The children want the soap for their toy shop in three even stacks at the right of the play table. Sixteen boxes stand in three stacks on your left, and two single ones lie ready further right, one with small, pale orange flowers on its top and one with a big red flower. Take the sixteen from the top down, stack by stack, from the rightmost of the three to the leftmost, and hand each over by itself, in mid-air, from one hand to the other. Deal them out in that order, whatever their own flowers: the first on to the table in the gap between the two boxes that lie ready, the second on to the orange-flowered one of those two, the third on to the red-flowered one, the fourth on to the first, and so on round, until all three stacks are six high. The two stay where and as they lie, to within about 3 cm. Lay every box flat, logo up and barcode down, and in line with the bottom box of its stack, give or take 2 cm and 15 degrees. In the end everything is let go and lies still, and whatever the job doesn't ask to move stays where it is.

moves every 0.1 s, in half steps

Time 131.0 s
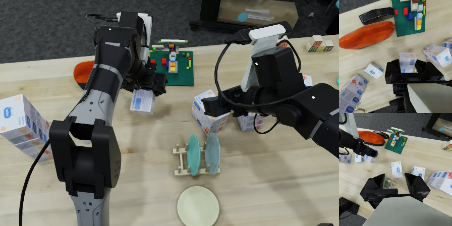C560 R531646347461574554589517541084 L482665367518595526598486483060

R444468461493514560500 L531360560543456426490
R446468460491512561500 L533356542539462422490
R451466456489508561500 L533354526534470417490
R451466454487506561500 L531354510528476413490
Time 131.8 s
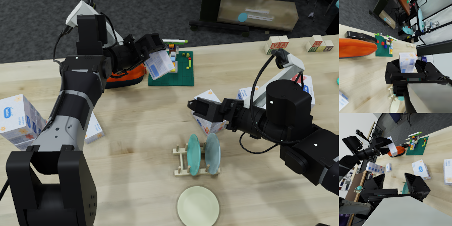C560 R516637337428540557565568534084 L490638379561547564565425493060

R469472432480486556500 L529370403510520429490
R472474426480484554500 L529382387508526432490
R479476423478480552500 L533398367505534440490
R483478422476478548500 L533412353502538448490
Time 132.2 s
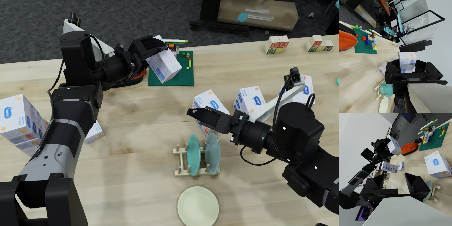C560 R513632327416520550540585534084 L495627365577520560538409482060

R487482418477476546500 L536434345499542458490
R490482414477472544500 L536448343498542464490
R496488411477470540500 L538464345495542473490
R500492411478468536500 L540478347492540479490
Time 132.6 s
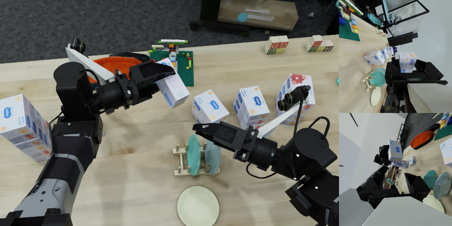C560 R512628315408501539515594532084 L501624344589505545517404478060

R502496414478468530500 L543484366496536485490
R503500420479470526500 L550488383497532492490
R503500436484476518500 L546488415498524496490
R501502452486480513500 L537482440504516498490
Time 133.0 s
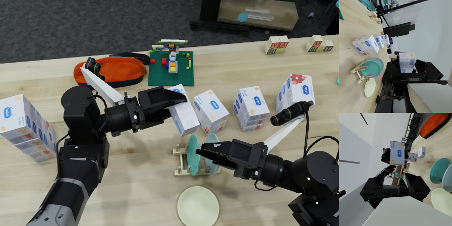C560 R513628305405490528498597526084 L508626329595503532509402481060

R499498472491486507500 L520476464508508499490
R498498482494490503500 L509472477510504499490
R497498488498494502500 L502472484510502499490
R499498492 L500472484510502499490
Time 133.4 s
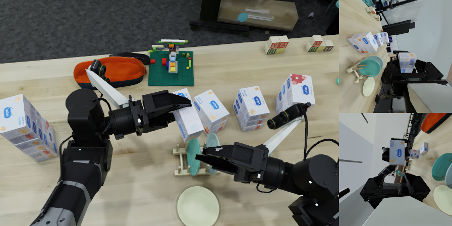C560 R513628303404489525495597523084 L510627327595503530509402482060

R499498492 L502472484510502499490
R499498494 L500472484510502499490
R499498494 L502476486510502499490
R498498496 L501486492
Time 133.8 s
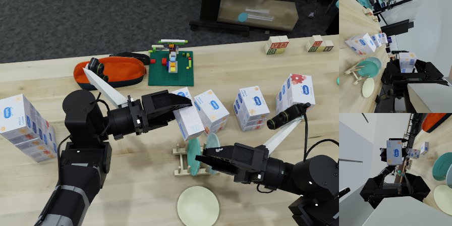C560 R513628302404489524495597523084 L510623326595501530508403477060

L500496496
hold
hold
hold
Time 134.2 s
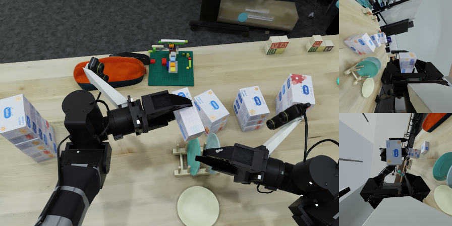C560 R513627302403489524494597523084 L510623326596501529508403477060

hold
hold
R498498504500500500507
R493498507500500500507
R484494520
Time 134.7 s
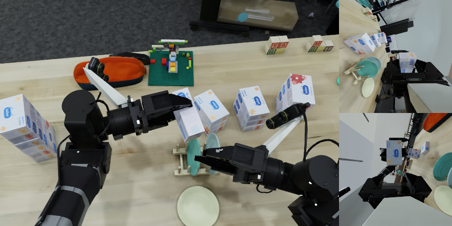C560 R512628302403489523494597523090 L510623325596501529508403477060

R476488532
R473476541
R473458545507500505500
R474452547509500505500
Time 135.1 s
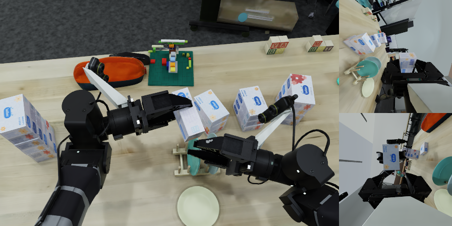C560 R508628307403490523495598521090 L510623325596501529508403477060

R476460548506502503500
R481462542
R486462539506502505500
R490466533506502505500
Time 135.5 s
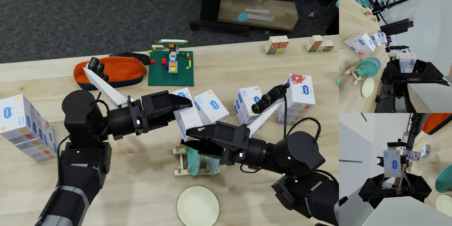C560 R505626312403490522495598521090 L510623325596501529508403477060

R495472530
R497474524
R500472520
R500472516506502503500
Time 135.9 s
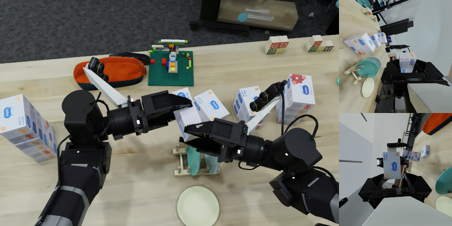C560 R504626313403490522495598521090 L510623325596501529508403477060

R500472516506502503500
R500474516506502503500
R502474518506502503500
R500482514
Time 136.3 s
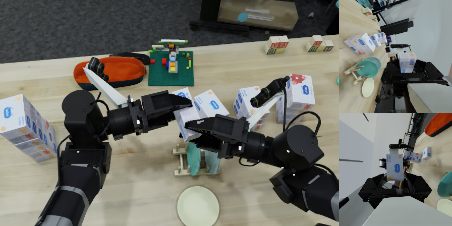C560 R505623314403488522494597523090 L510623325596501529508403477060

R499492508
hold
hold
hold
